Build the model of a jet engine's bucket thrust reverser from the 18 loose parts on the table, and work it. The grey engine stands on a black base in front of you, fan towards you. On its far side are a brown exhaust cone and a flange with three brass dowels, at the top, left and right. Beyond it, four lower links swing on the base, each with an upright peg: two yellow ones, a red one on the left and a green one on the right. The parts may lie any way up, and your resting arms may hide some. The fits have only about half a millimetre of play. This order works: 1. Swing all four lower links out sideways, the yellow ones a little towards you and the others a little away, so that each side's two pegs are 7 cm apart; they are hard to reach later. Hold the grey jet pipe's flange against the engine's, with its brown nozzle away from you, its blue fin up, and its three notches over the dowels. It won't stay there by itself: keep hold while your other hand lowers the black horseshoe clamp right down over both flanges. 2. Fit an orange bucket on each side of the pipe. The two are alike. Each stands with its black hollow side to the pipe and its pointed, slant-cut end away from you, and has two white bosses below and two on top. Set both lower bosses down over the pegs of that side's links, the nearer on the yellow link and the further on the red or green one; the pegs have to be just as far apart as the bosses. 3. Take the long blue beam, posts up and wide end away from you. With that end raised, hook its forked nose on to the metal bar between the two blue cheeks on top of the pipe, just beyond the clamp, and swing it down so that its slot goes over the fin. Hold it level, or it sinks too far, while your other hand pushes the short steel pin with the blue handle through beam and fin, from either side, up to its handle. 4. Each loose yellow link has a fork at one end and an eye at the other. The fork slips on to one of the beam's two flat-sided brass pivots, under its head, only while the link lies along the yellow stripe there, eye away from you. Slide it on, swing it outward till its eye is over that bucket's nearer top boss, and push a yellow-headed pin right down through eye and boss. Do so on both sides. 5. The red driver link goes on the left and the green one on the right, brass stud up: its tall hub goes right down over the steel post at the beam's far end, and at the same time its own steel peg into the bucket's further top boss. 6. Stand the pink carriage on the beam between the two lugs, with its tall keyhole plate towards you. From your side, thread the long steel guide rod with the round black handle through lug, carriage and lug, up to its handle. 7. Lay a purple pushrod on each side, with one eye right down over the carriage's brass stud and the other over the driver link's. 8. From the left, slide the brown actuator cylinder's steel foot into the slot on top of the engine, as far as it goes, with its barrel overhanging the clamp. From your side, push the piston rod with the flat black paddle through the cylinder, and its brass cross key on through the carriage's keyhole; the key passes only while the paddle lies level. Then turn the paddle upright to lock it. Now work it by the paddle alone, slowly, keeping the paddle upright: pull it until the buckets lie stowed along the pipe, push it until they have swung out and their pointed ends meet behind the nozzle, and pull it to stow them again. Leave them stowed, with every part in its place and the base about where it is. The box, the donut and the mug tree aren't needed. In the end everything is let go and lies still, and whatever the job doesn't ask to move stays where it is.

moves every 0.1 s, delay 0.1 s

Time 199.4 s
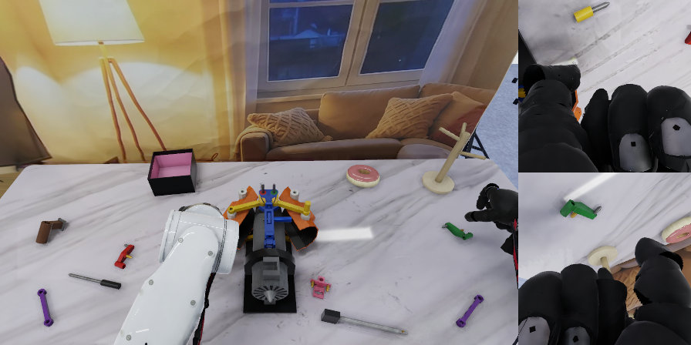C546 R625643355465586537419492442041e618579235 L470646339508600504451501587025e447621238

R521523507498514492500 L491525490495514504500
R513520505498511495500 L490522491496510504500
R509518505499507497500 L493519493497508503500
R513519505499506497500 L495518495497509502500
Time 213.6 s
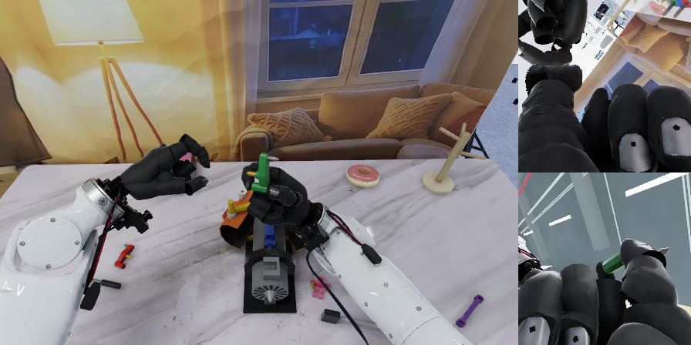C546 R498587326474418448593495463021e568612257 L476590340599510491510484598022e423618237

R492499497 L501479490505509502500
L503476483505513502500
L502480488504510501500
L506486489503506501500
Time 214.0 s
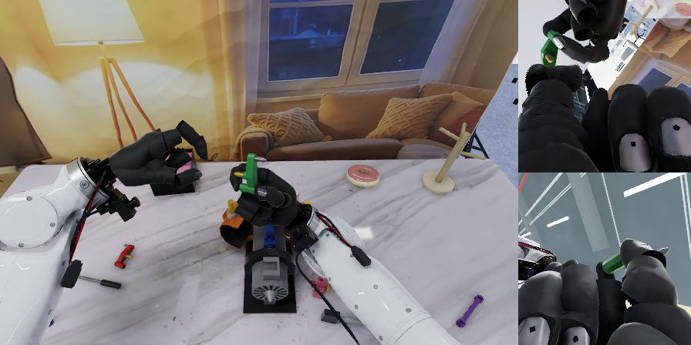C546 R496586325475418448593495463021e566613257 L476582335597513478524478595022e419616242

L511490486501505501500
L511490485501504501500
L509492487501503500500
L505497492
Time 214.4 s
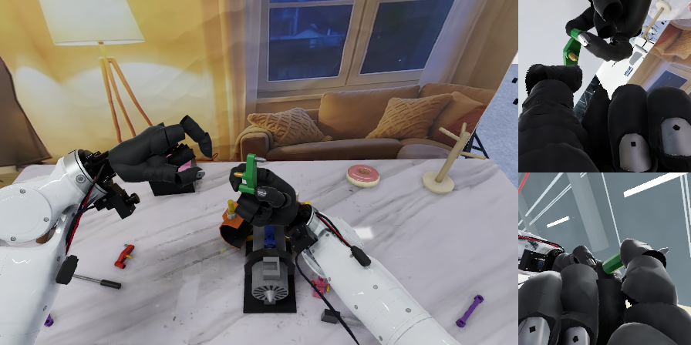C546 R496586325475418448593495463021e566613257 L480578331596514474529477593022e418615242

L506501496
L509502497
L510501496
L509501496
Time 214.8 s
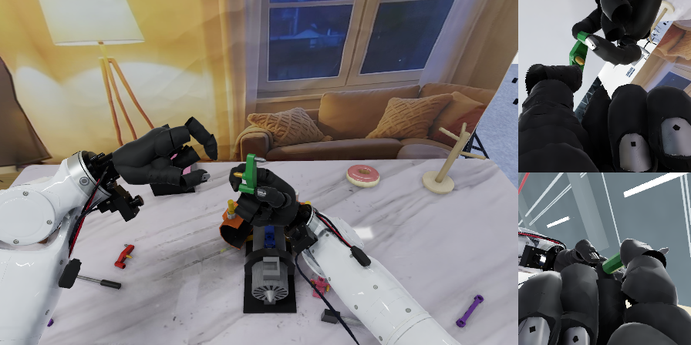C546 R496586325475418448593495463021e566613257 L482578329595514473529476593022e419616242

L508501497
L508501497
L507501497
L505501498
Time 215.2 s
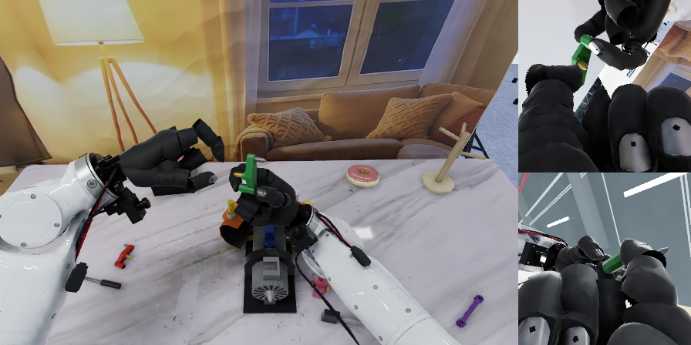C546 R496586325475418448593495463021e566613257 L485578328595514473529476593022e420616241

L502501499
hold
hold
L507502499499501501500
L512504498498502503500
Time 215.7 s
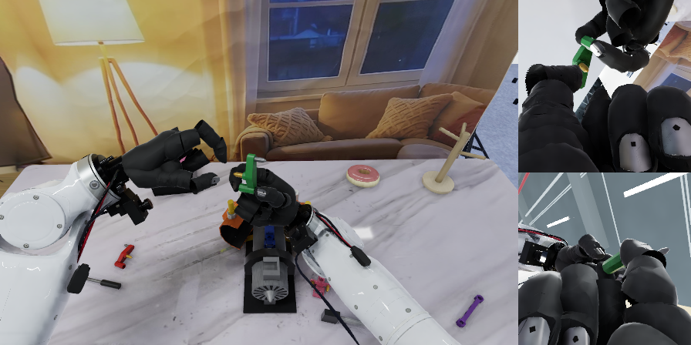C546 R496586325475418448593495463021e566613257 L486579328595514473530477593022e420616241

L515503497498502502500
L514501496
L512501496
L507501498
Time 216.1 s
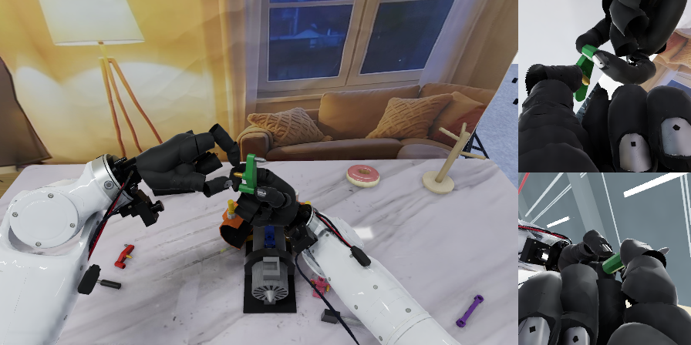C546 R496586325475418448593495463021e566613257 L491580327594516471532479593022e421617242

L506501498
L507501498
L508501497
L506499497499500500487
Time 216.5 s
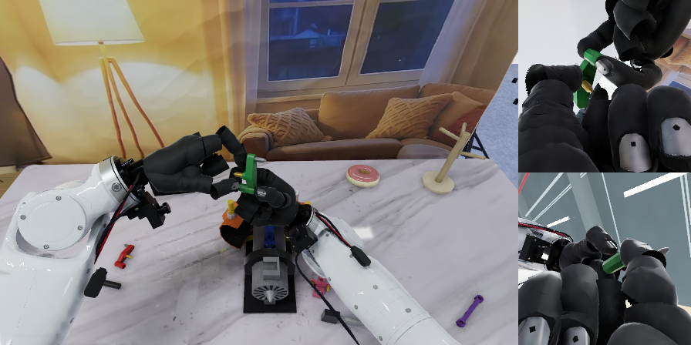C546 R496586325475418448593495463021e566613257 L493580326594516471532479593022e423617241

L505496497499500500487
L503496498500500500483
L502498499500501500491
hold
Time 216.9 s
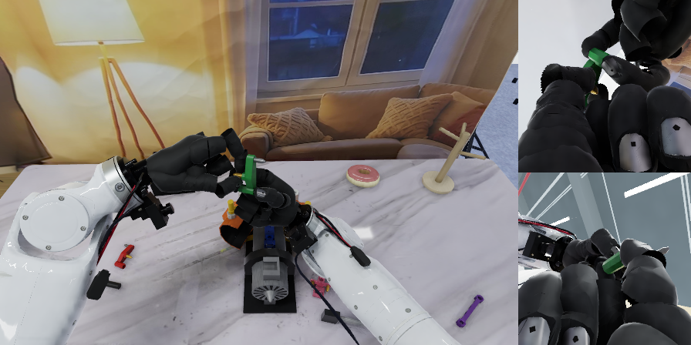C546 R496587325475418448593495463021e566613257 L494579326595515471531480593004e423617241

hold
hold
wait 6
R500500500500500500519
R500500500500500500519
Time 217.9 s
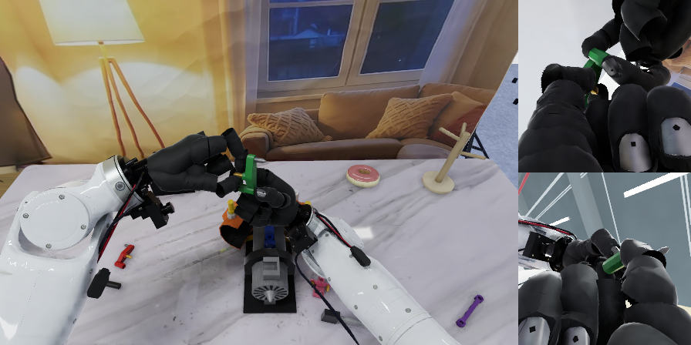C546 R496586325475418448593495463021e566613257 L494579326594515471532480593004e423617241

R500500500500500500515
hold
hold
hold
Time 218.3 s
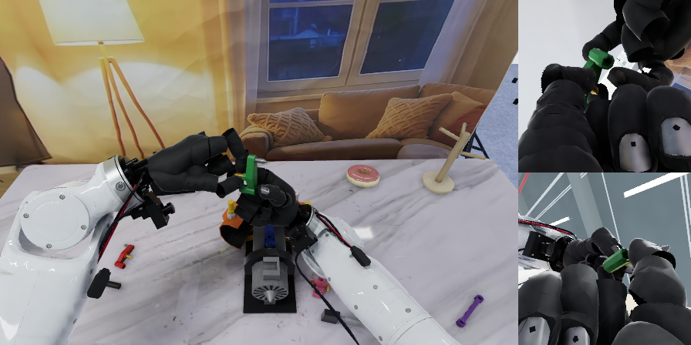C546 R496586325475418448593495463033e566613257 L495579325594515470532480593004e423617241

hold
R500501499
R500502499
R499503497
R499504496
R500504499
R501504503
R503506508
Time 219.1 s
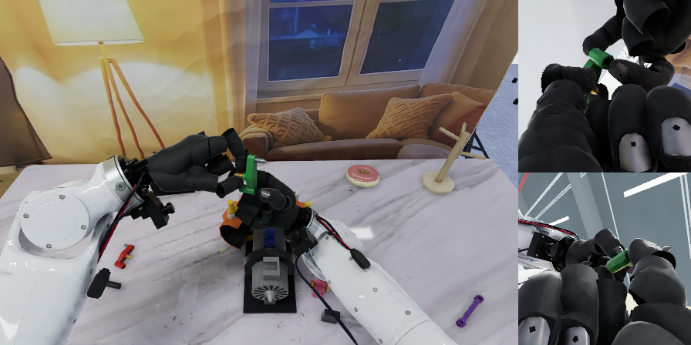C546 R496588325475418448593495463033e566613258 L495579326594515470532480593004e423617241

R504506511
R506508516
R507509519
R511506513503502497510
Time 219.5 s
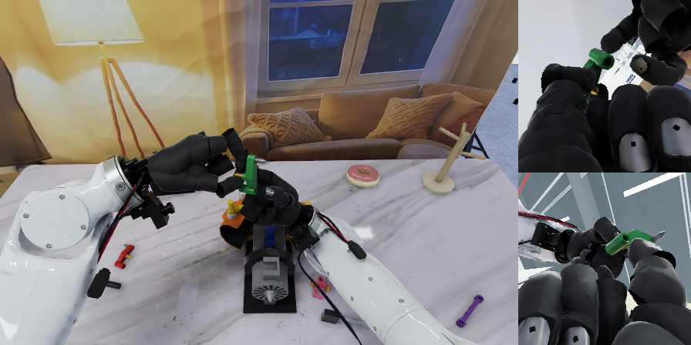C546 R498591329476418448593495464033e564611261 L495579326594515470532480593004e423617242

R514502506506504493510
R521501503510506490506 L503501506502499505500
R525501503512508488500 L505502511503499509500
R527501503513508487500 L508504516504500514500
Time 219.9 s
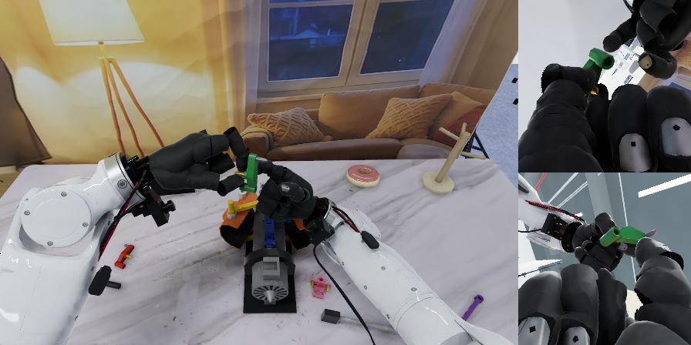C546 R504593332464427443590489457042e569608263 L495580327594520472532480593004e423616244

R528502502513508487500 L510507520505500517500
R527502502513508487500 L511506521506500517500
R527503502512508487500 L511507521506500518500
R527503502512508487500 L510509520505499518500
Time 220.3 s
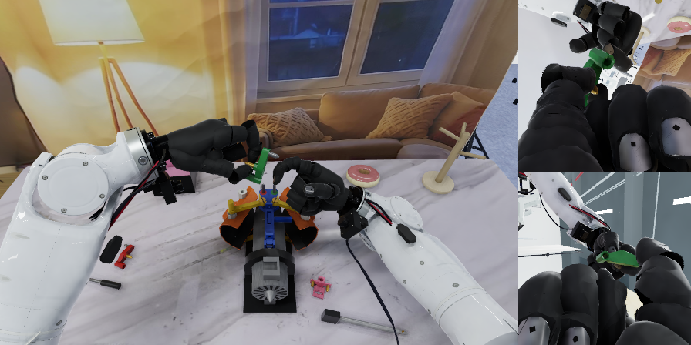C546 R515595333444446437581482444042e580605262 L499583335587543475536481591004e422612254

R527503502513508487500 L510510520505499518500
R527504501513508487500 L510511520505500518500
R526505501513508487500 L511511520506500518500
R527506501512508487500 L511512519506500518500
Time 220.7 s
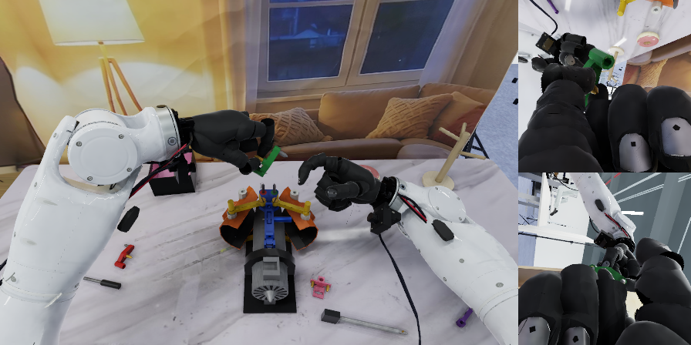C546 R526597334429470437570479431042e590601259 L503587343573566481539484591004e422606265

R526506501512508487500 L512513517505500518500
R526507501512508487500 L511513518505500518500
R526507501512508487500 L511513517505500518500
R526508501512508487500 L510515517506500518500
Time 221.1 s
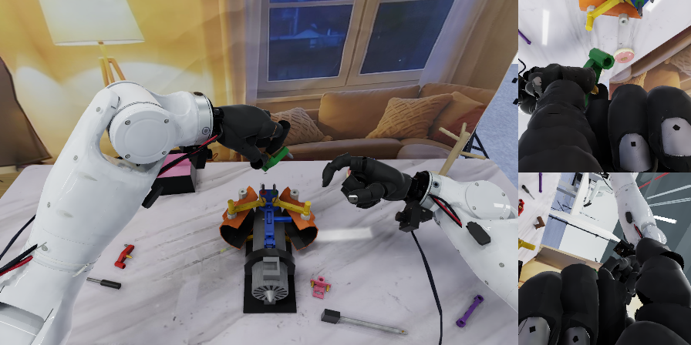C546 R536600335418495443557480420042e599596254 L507593351553584487542487590004e426599274

R525508500512508487500 L511516516506500518500
R525509500512508487500 L510518515505500518500
R525510500512508487500 L510518514505500518500
R523511500512508487500 L509519514505499518500
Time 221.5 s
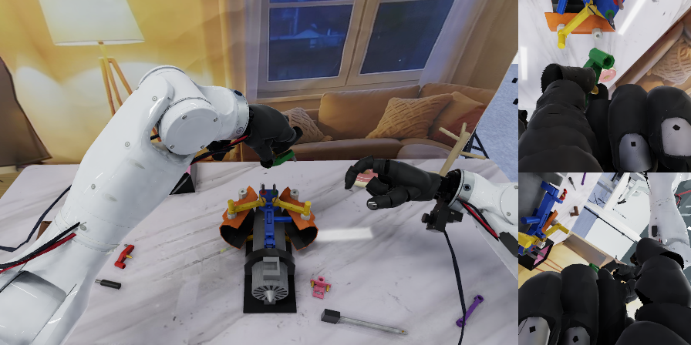C546 R547604336413521455543486411042e606592248 L510600358530595496544490589004e431594281

R521511499511507488500 L509519513505500518500
R520514499507504492500 L509521513505500518500
R520517499503502496500 L508522512505499518500
R513513500 L507523510505499519500
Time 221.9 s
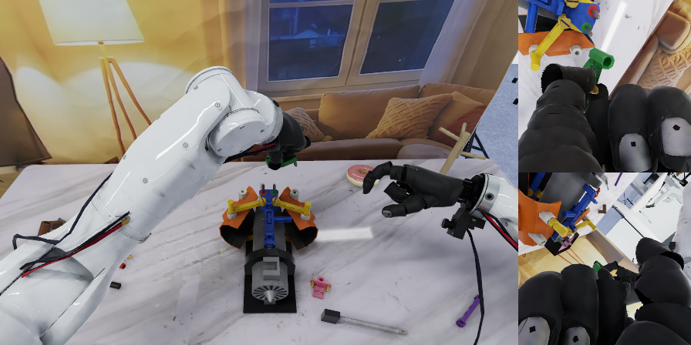C546 R556609336414539466534493406042e610589243 L513609365502600505545495589004e439588285

R505506500 L507523509505499519500
Re495507499 L506523508503500514500
Re495508499 L504521506502500509500
L501517506502499506500
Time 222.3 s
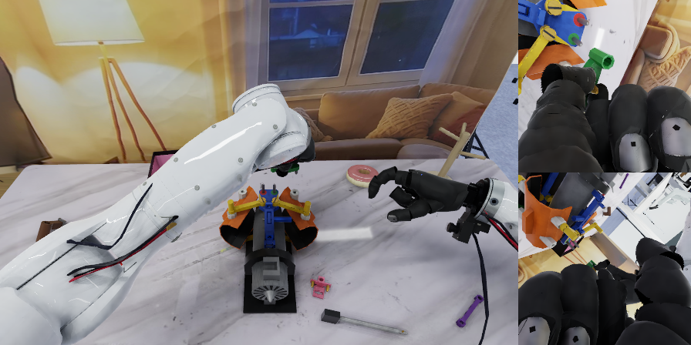C546 R557611336414539467533492406042e610590243 L516617368483598511545498589004e446585287

L502514504501500505500
L501512502
L500510501
L499509500
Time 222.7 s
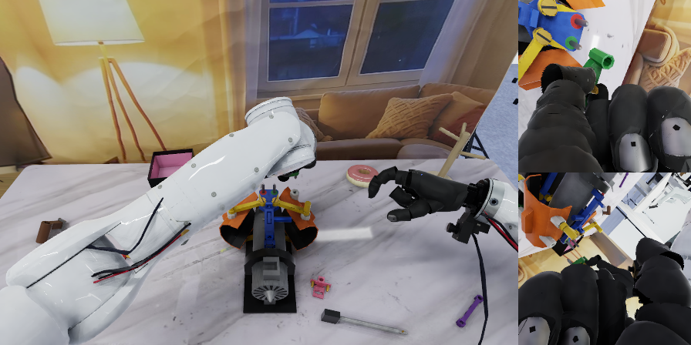C546 R557611336414539467533492406042e609591243 L516622369478597512545499589004e448585287

Re495507499 L500510500
Re494508499 L500510500
L499510500
L499507500
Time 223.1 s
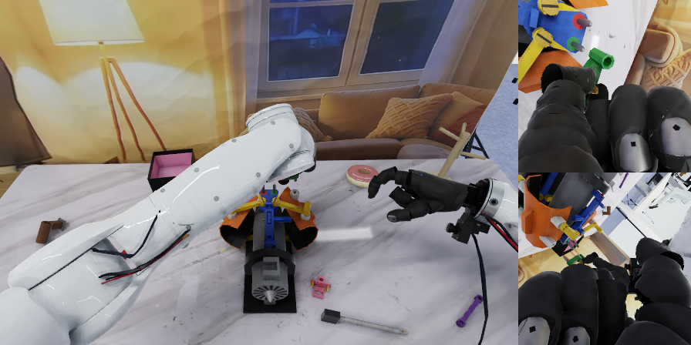C546 R557611336414539467533492406042e608593243 L517625370478597512545499589004e449586287

L499504499
hold
hold
hold
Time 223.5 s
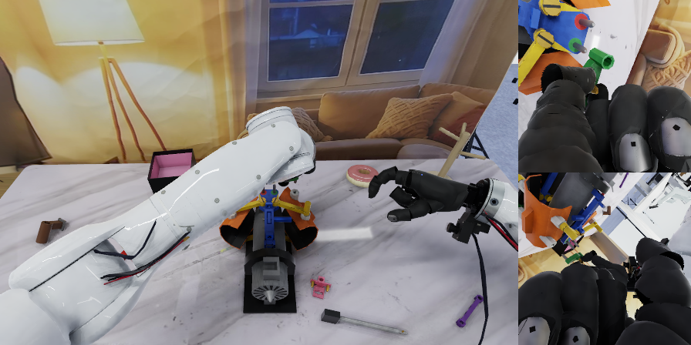C546 R557611336414539467533492406042e608593243 L517626369478597512545499589004e449586287

hold
hold
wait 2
L500502500499499499500
L501504500499499497500
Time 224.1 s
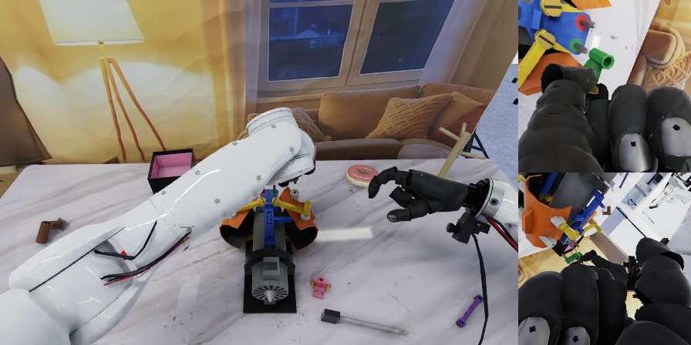C546 R557611336414539467533492406042e608593243 L516626369477597512545500590004e449587286

L502506500
L501507500
L499508500
L500509500
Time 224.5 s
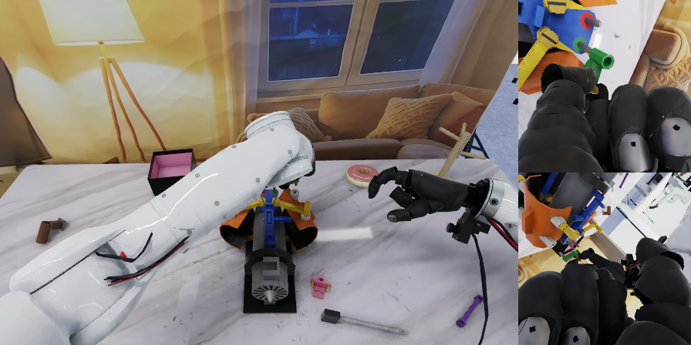C546 R557611336414539467533492406042e608593243 L517628369480597511544499590004e449587286

L500506500
L500506500
L501506500
L500506500
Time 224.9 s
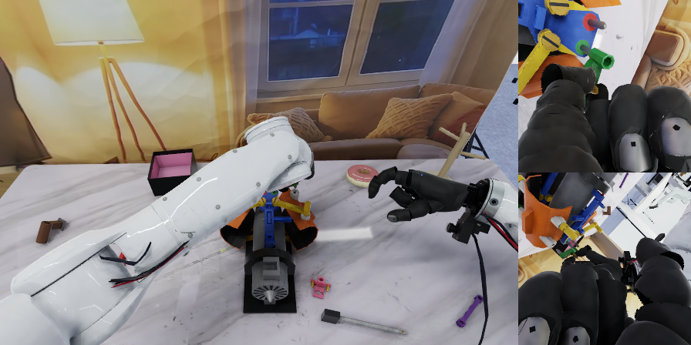C546 R557611336414539467533492406042e608593243 L517631369480597511544499590004e449588285

L500506500
L500506500
L500505500
L500502500
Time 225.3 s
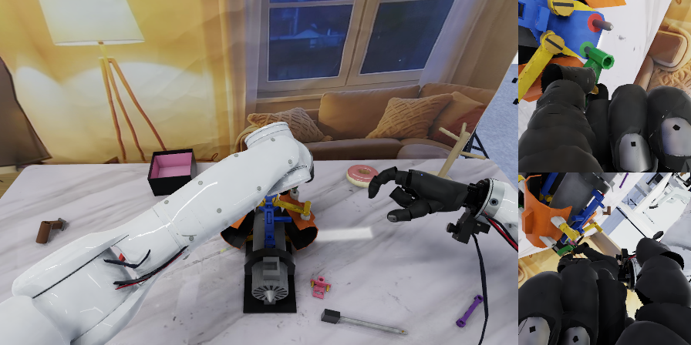C546 R557611336414539467533492406042e608593243 L517633369480597511544499590004e449589285

hold
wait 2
L501500500499501500500
L501503500
L501504501
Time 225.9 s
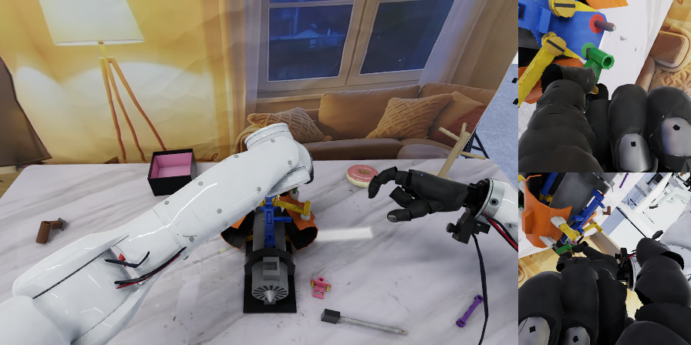C546 R557611336414539467533492406042e608593243 L517634369480597510545500589004e449589285

L501506500
L501507500
L500505500
L500504500
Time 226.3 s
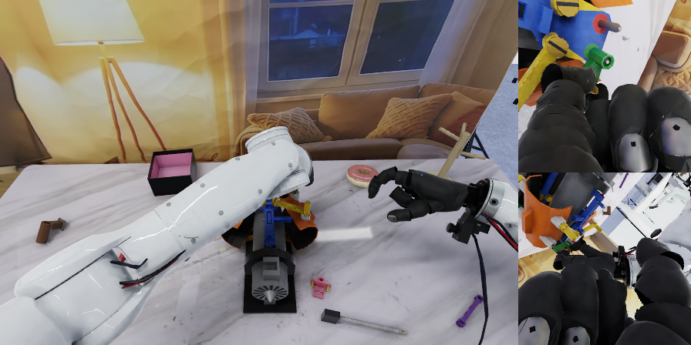C546 R557611336414539467533492406042e608593243 L517636369480597510545500589004e449589285

L500505500
L500504500
hold
hold
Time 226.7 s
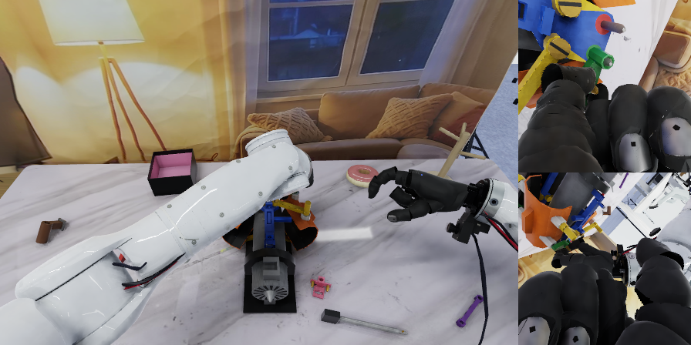C546 R557611336414539467533492406042e608593243 L517637369480597510545500589004e449589285

hold
L500501500500500500518
L500501500500500500518
L500501500499500500511
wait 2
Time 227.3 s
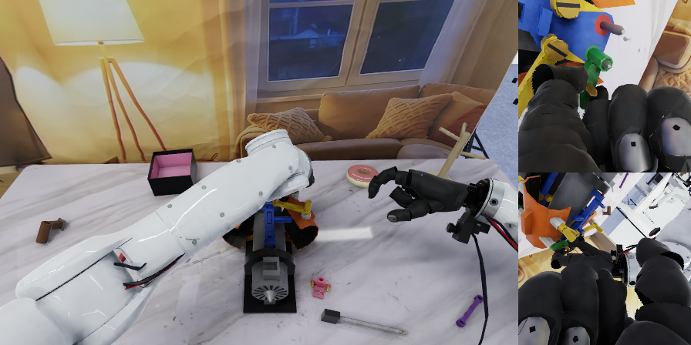C546 R557611336414539467533492406042e608593243 L517637370480597510545500589015e449589285

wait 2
L500500499
L499499500
L497498501
L495497502
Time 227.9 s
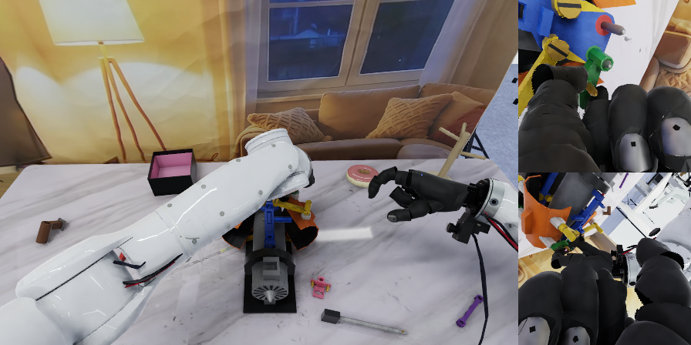C546 R557611336414539467533492406042e608593243 L517637369480597510545501589015e449589285

L496494502
L498491501
L500486501
L501483502
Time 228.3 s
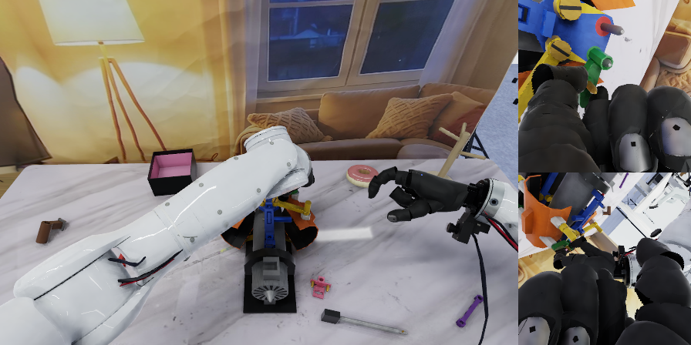C546 R557611336414539467533492406042e608593243 L517635369480598509545502589015e449589285

L502478502
L504475501
L495477500502495498508
L483481499503490497508
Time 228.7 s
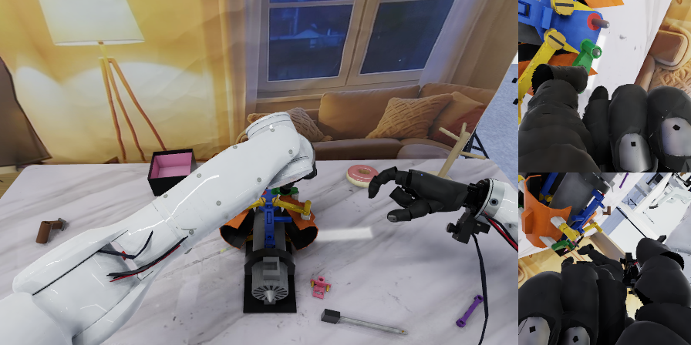C546 R557611336414539467533492406042e608593243 L517628368480598509544501590017e448588286

L470486497503487496500
L464488496503485495500
L473492498502489496500
L474493498502489497500
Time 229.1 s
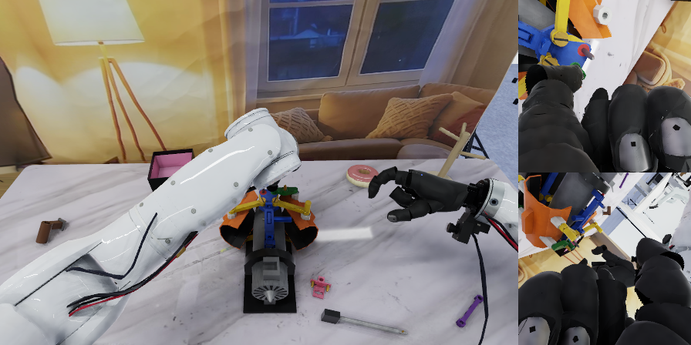C546 R557611336414539467533492406042e608593243 L507623367484598508527496596022e442591284

L468493496503486496500
L471494497503488496500
L470496497502488496500
L466496496503486496500
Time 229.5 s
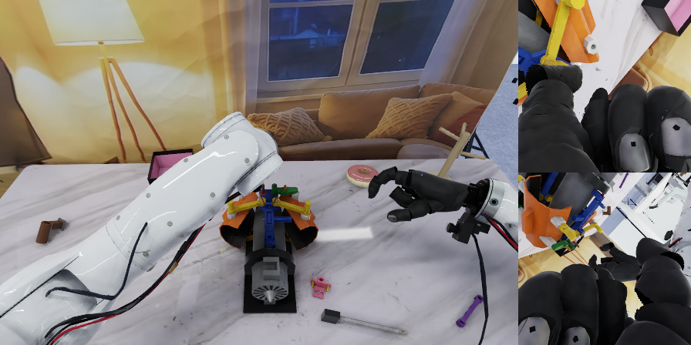C546 R557611336414539467533492406042e608593243 L497621365488599508511493599022e436595281

L471497498503488497500
L471499496502488497500
L466498496502486496500
L470499497502488497500
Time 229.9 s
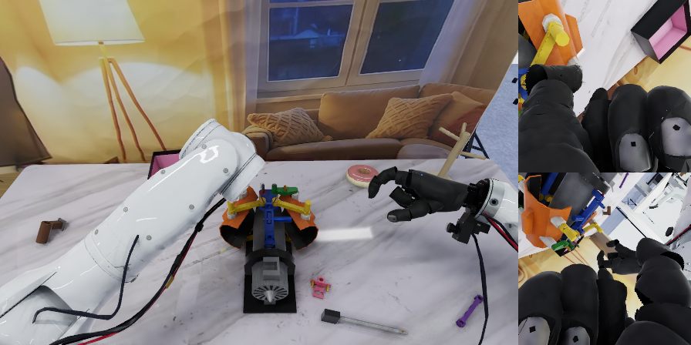C546 R557611336414539467533492406042e608593243 L485621363491599509492490599022e430598277

L470500497503488497500
L466502495503486496500
L470502496502488496500
L471503496502488496500
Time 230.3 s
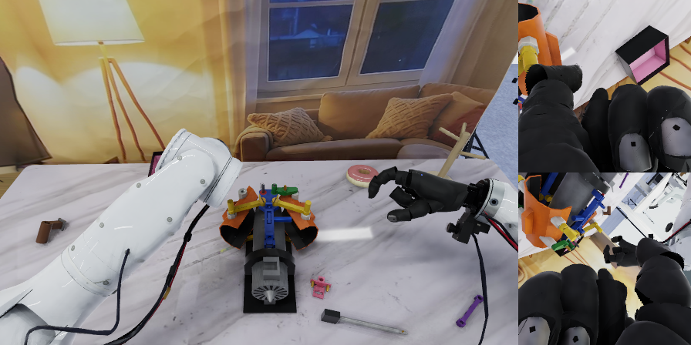C546 R557611336414539467533492406042e608593243 L473621361495599511475488596022e425601273

L466503496503485496500
L470503497502488497500
L471505496502488497500
L466506495503486496500
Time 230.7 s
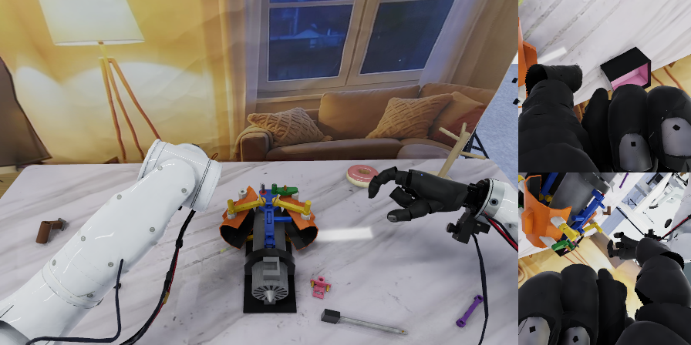C546 R557611336414539467533492406042e608593243 L462623360499599513458488590022e421603268

L471506496502488497500
L471507496502488497500
L468509496503486496500
L471508496502488497500e498508487
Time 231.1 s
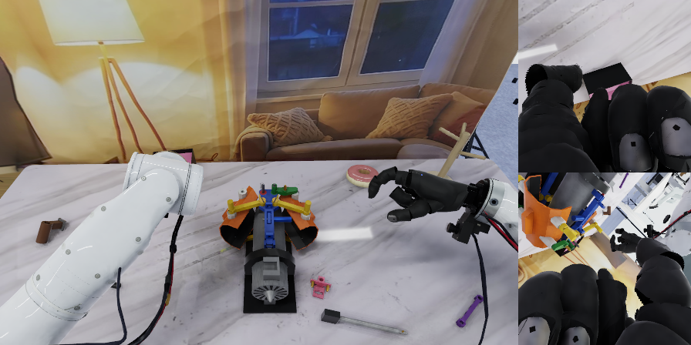C546 R557611336414539467533492406042e608593243 L451626358502599515442488581022e418605264

L472510496502488497500e500509487
L470513495502485495500
L475512496502488497500
L474513497502488497500
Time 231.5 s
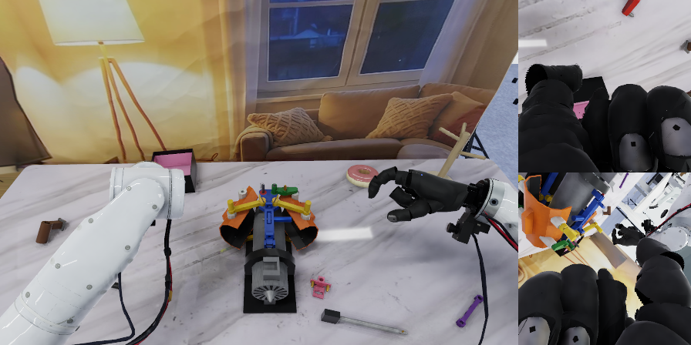C546 R557611336414539467533492406042e608593243 L440631356504598518428490569022e417608258

L470517496502486496500
L473514496502488498500e510511487
L475516496502488498500e516513486
L477522495502485495500
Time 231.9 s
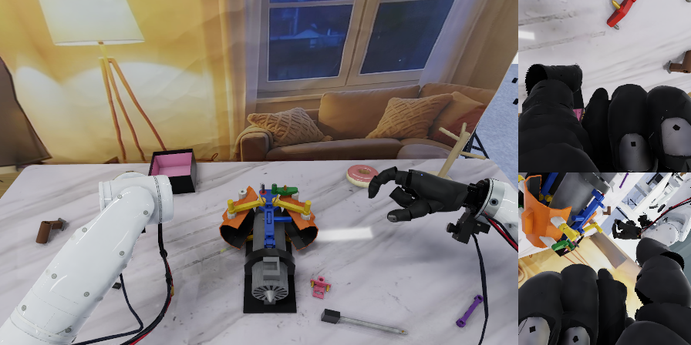C546 R557611336414539467533492406042e608593243 L430638355505597522416492554022e419611253

L478519496501487496500
L480519497502488497500e520510491
L478524497503486496500e528512490
L484524495501488495500
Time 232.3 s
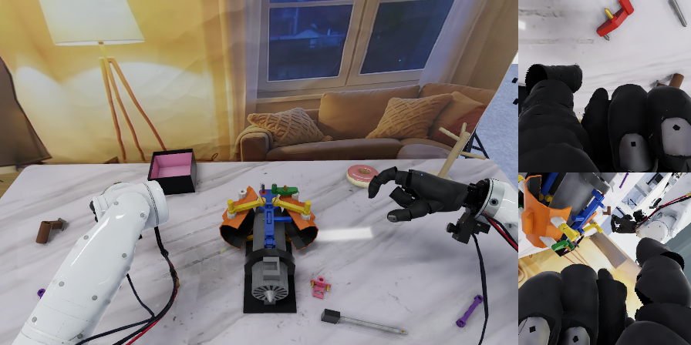C546 R557611336414539467533492406042e608593243 L422645354506596526408495539022e424615250

L485522496500491497500
L486521499501494499500e519505495
L486521497501495499500e523506494
L491519496500495498500
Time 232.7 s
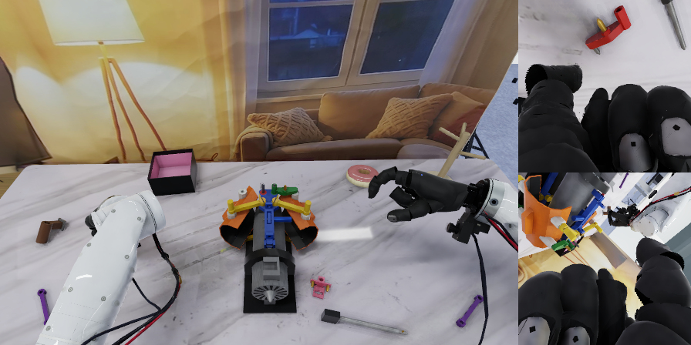C546 R557611336414539467533492406042e608593243 L417656353507596528404499529022e432617248

L493511498500496499500
L495507499
L495507500e516502497
L495508499e519502497
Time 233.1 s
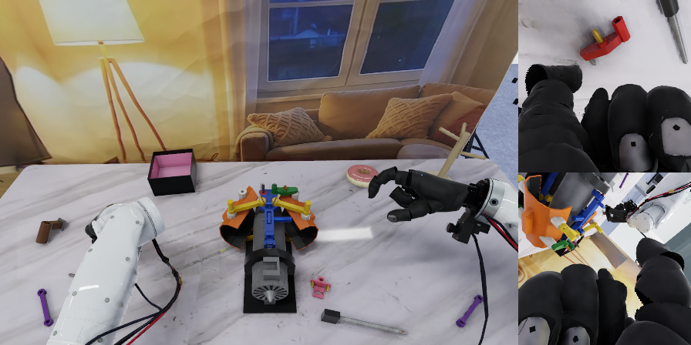C546 R557611336414539467533492406042e608593243 L415660352507596528403499526022e435618247

L498508498
L496506498
L496506499
L496507499e510501499
